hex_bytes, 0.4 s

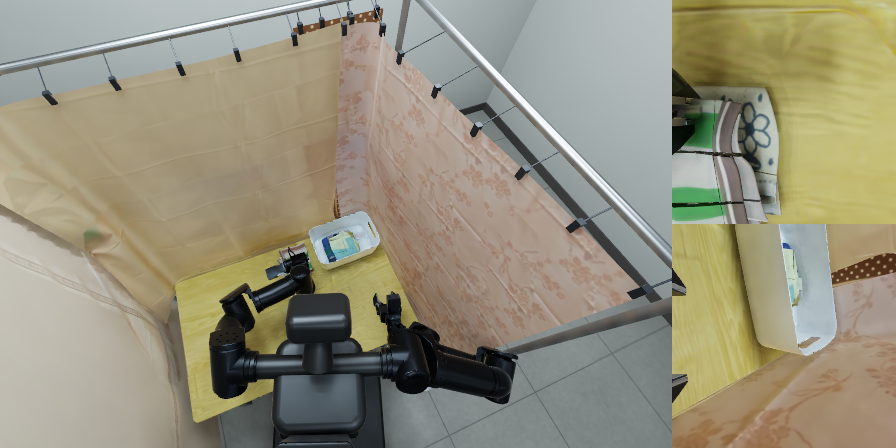R 200 1318 392, -10 53 84, 99 0 11, 59. L -175 1411 529, -7 99 14, -34 -16 93, 9. Camera 1470, 0 87 49, 100 0 0

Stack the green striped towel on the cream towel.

8008008008008008006FC800792845800800800FFF
